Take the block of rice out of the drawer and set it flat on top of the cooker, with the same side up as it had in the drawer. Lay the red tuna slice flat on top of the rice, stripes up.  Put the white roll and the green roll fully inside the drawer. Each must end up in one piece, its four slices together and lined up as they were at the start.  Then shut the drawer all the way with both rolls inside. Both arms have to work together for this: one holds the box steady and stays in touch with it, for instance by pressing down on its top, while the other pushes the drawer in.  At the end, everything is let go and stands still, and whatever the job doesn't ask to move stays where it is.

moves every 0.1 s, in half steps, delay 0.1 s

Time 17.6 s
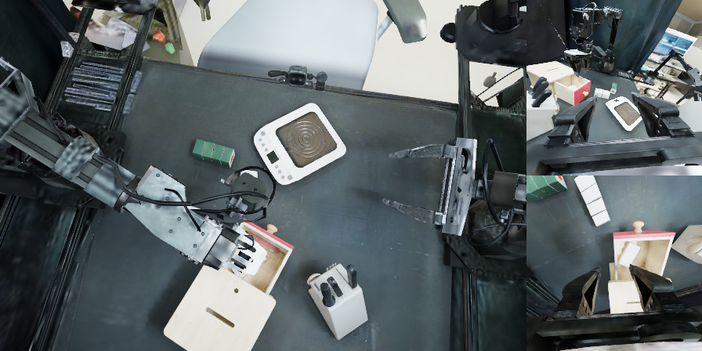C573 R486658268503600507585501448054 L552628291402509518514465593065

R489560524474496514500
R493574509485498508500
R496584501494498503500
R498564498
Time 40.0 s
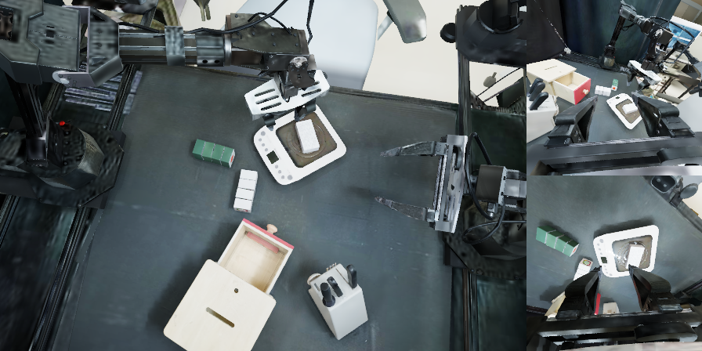C573 R512656329498600500594502535049 L549629292404518520514470594065

R414478483502504500500 L450492516481506481500
R414480481502508500500 L449494514481508481500
R412482481504510499500 L449494514481508481500
R412488479506514501500 L451496508481506481500
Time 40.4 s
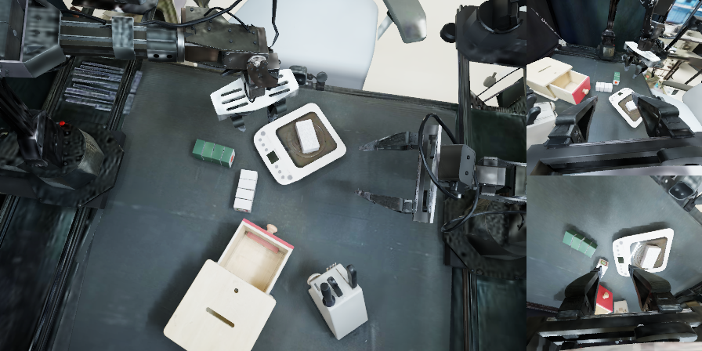C573 R498652327498600501594501533049 L541631295408533521515480597065

R412490481508518501500 L453496507481508481500
R412494481509522503500 L452496505479508481500
R412494481510526502500 L452498501481508479500
R410496481512530502500 L451500499481508479500
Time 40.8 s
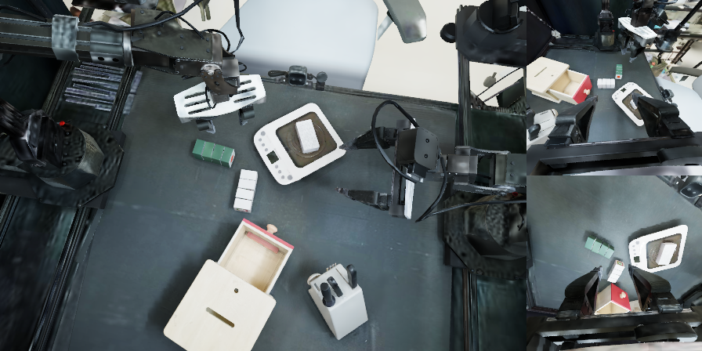C573 R483649324499600506597499523049 L533633296415549520517490598065

R420500482512528502500 L455498499483506480500
R421502484513528504505 L457500496483506480500
R419502484513530504505 L455500495481508479500
R425504485513528504500 L460500492483508480500
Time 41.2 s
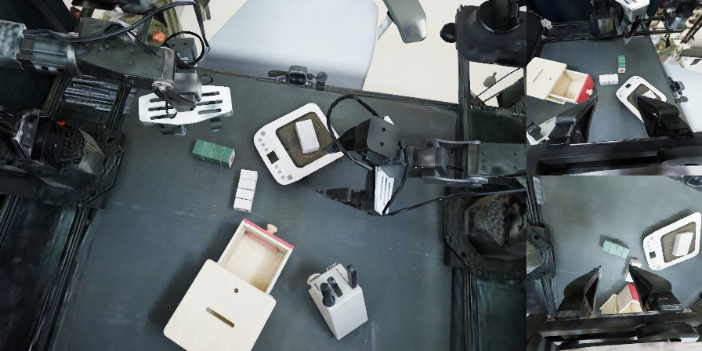C573 R470647321501599513600498507053 L526636296424563517521498598065

R423504485513530504500 L460502488483508480500
R419504484515530506500 L459502486483508478500
R429506488513526506500 L464498487485506482500
R438508489511524506500 L463502483483508478500
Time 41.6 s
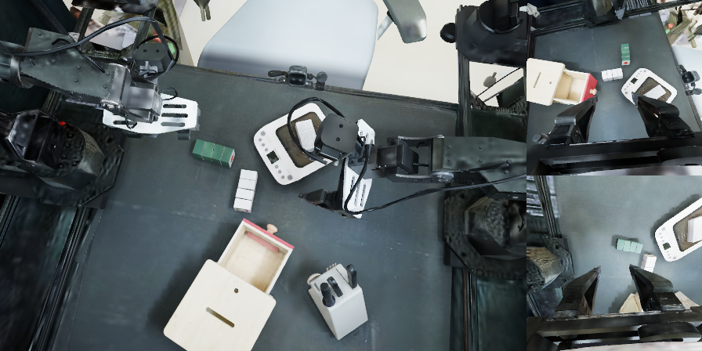C573 R458645318504598520600497491054 L520639294436575513527506596065

R440508491511522506500 L458506476478508473500
R459510494507516507500 L457510468477510467500
R477512497505508505500 L460512466477510467500
R488514504503504506500 L464512461479510467500
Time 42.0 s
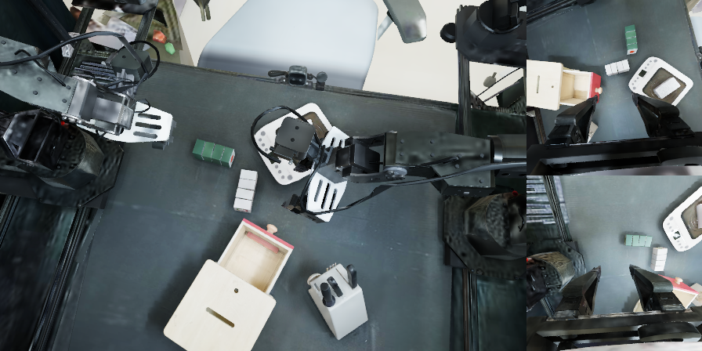C573 R450644316506597523598498480054 L514644289453588506535512593065

R492512503503502506500 L468510460479508467500
R494512503503502506500 L480496473487504480500
R496512503503502506500 L484494474489504481500
R496512501503502506500 L484492474489504481500
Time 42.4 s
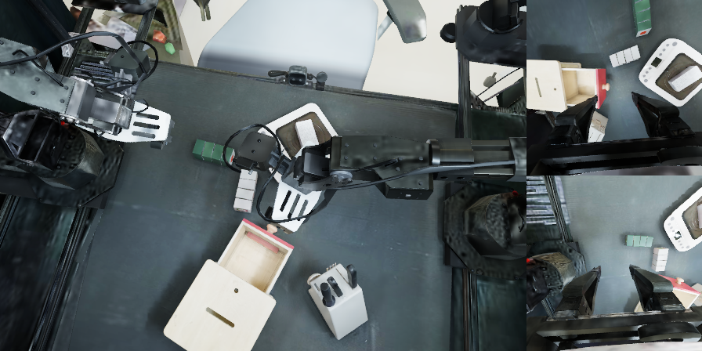C573 R449644316506597524598499480054 L510650283472596498542515590065

R496508501 L483496470489504481500
R498504498 L487486480495502491500
L491482483495502493500
L492482487495502493500
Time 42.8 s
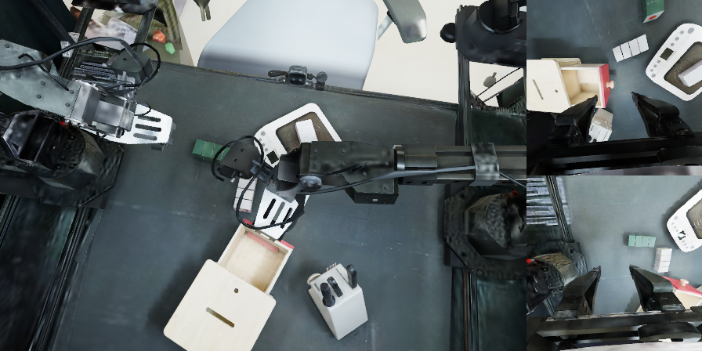C573 R449646316505597525598501479054 L509653279484598493546514588065

L492484487495502493500
L492482487497502492500
L492480485497502494500
L494482485495502495500
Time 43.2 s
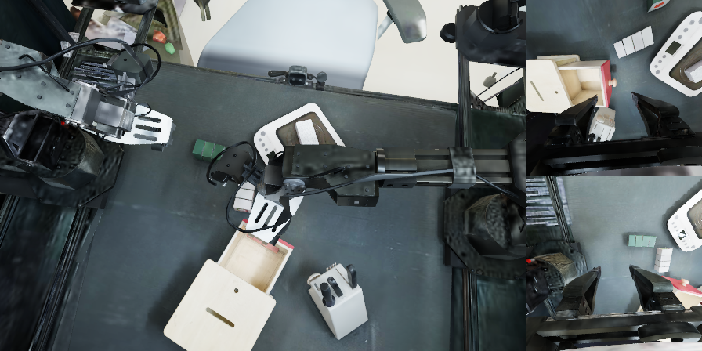C573 R449646316504597525598501479054 L508654277492599490549513586065

L494480489495500497500
L495476495
L494472499
L494470499
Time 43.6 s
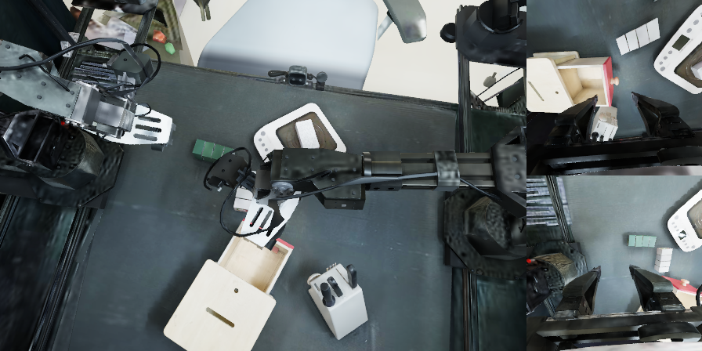C573 R449646316504597525598501479054 L508656275497599487550513586065

L494472499501500506500
L496472501501500506500
L496474499
L498478500
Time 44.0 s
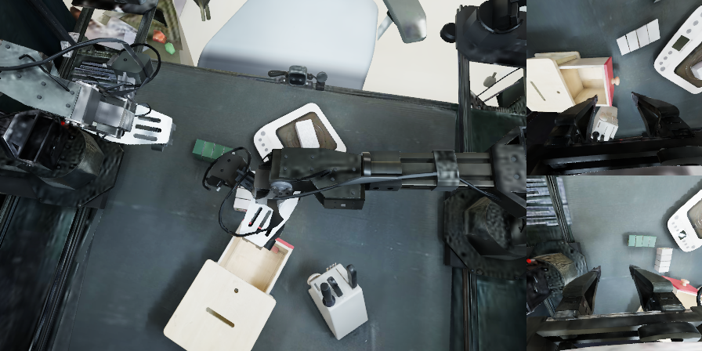C573 R449646316504597525598501479054 L508655275496599487550513586065

L498480500
L500486500
L500492500
hold
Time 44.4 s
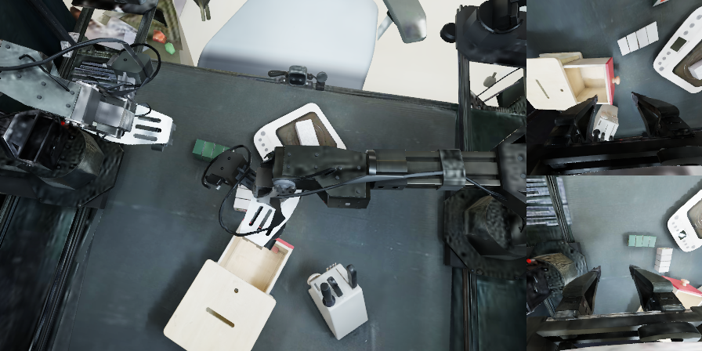C573 R449646316504597525598501479054 L507653275495599488550514586065

hold
hold
L496518501
L492536499498498502500
L490560500496496503500
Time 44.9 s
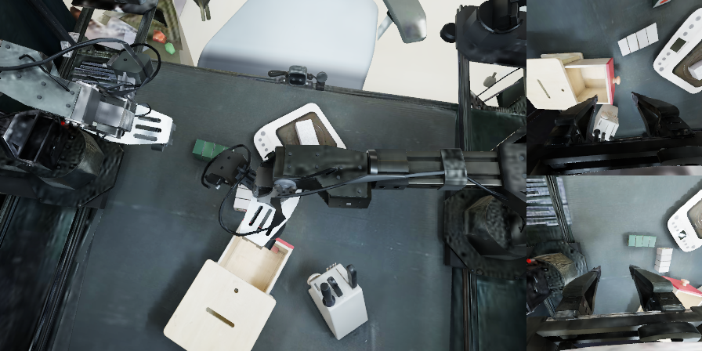C573 R449646316504597525598501479054 L507652275493599488550514586065

L496580499
L502572500
L506568501497498494500
L510568502
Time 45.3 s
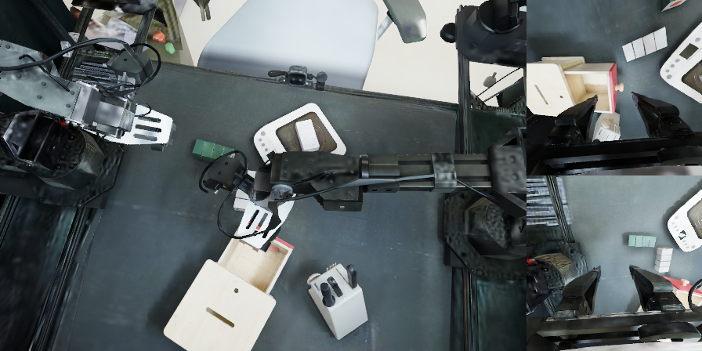C573 R449646316504597525598501479054 L504659274490598486548517586065

L510568502
L511560504
L511554504
L511550504
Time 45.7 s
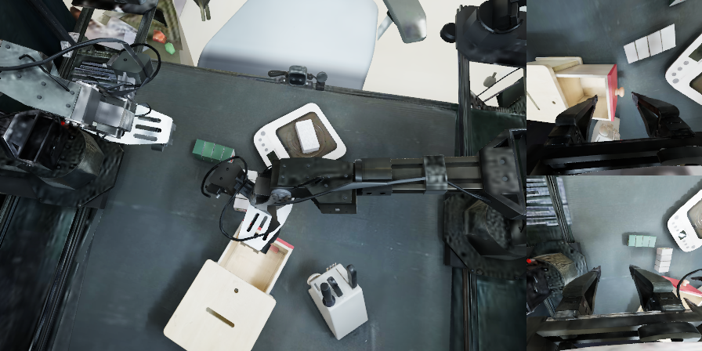C573 R449646316504597525598501479054 L504664274489598485547518586065

L511550504
L511550504499500494500
L511548504
L513548504497500494500
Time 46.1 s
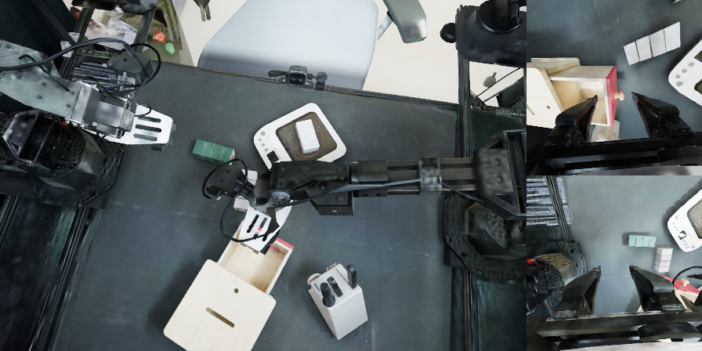C573 R449646316504597525598501479054 L504668274489598485547518586065

L511540506499500494500
L513536506499500492500
L513532508499500492500
L513532508499500492500
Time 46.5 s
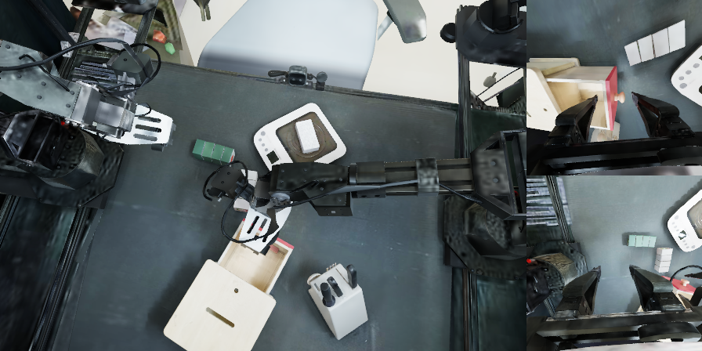C573 R449646316504597525598501479054 L504669273489598485547519586065

L513530508499500494500
L513530508499500494500
L509522507
L505514505
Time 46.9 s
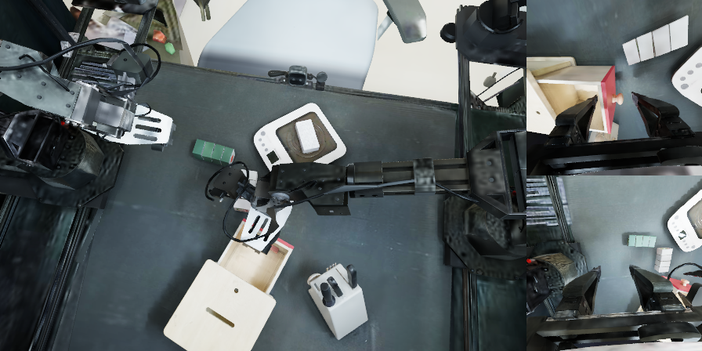C573 R449646316504597525598501479054 L505672274490598484547518586065

L502506502
hold
hold
hold
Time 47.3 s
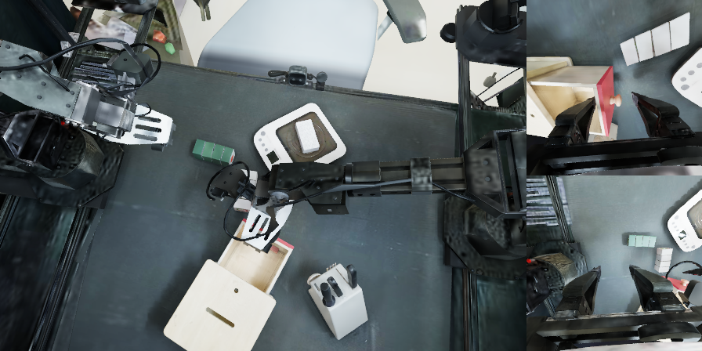C573 R449646316504597525598501479054 L505673274491598484547518586065

hold
L502508502498502500500
L505514503496502501500
L505516507494502501500
L505516509
L505514507496502503500
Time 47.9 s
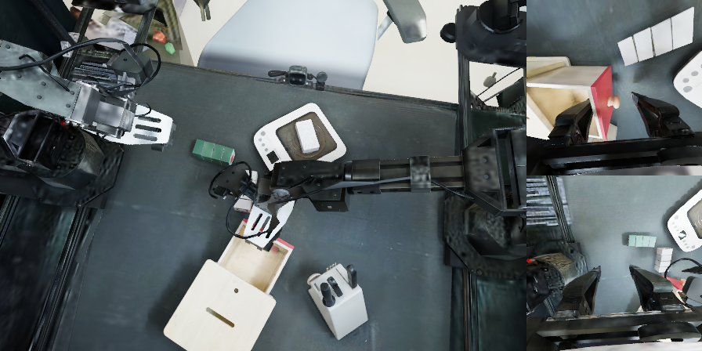C573 R449646316504597525598501479054 L506675275491598482547520586065

L502514502
L500514500
L498510500
L500508500
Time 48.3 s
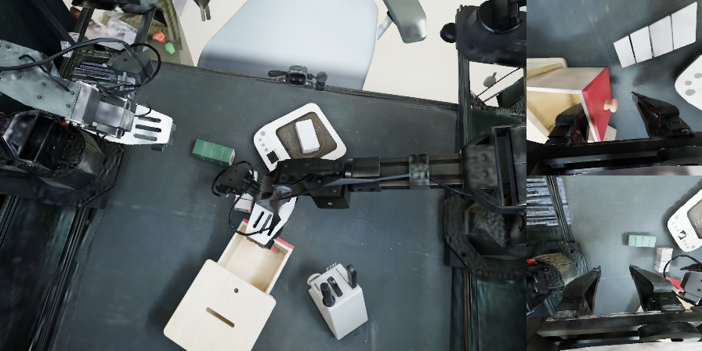C573 R449646316504597525598501479054 L506677275489598481548522585065

L502506500
L500506502
L502506502
L502508502
L502504502
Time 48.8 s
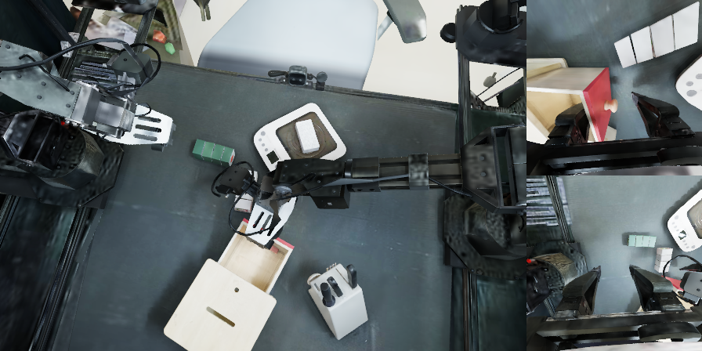C573 R449646316504597525598501479054 L506678275489597480548522585065

hold
hold
hold
L500502498494500503500
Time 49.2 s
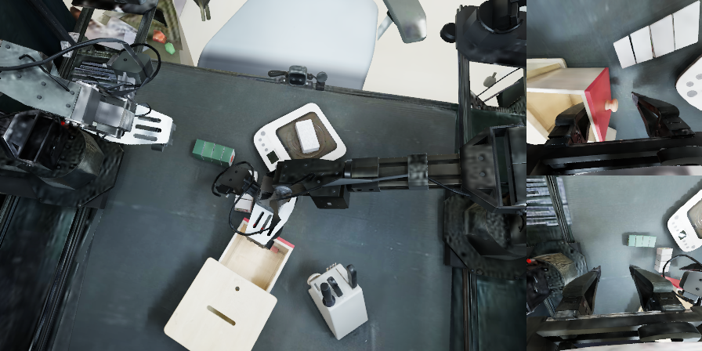C573 R449646316504597525598501479054 L506678275489597481548522585065

L499504496489500506500
L495504493483500509500
L492504487481500511500
L491500483487500508500
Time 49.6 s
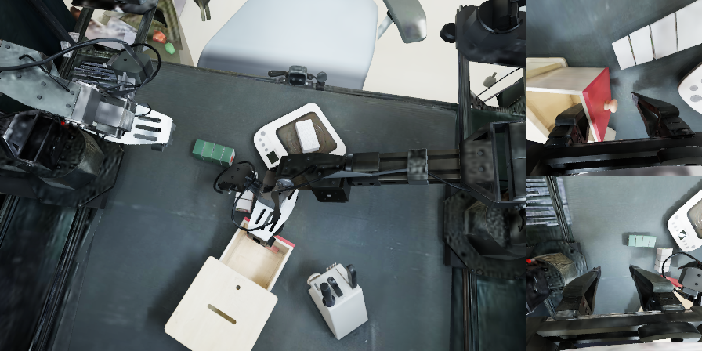C573 R449646316504597525598501479054 L506679275486596474546529584065

L491500481492502503500
L491498481
L491500479
L489498483
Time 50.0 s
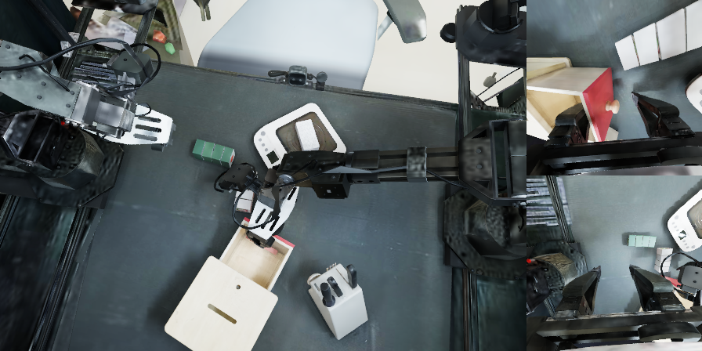C573 R449646316504597525598501479054 L506680274484594470547534582065

L489496483
L489494483
L492494487
L492492487
